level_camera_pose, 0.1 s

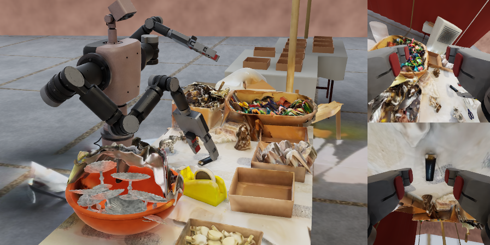R 101 796 1762, 35 88 34, -70 0 71, 94. L 171 440 2237, 86 37 -34, -22 -33 -92, 106. Camera 846, 0 34 94, 100 0 0
R525699691535588534430500571094 L543610809586537466478467408106

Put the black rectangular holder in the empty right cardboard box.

R526700692533588533430500571080
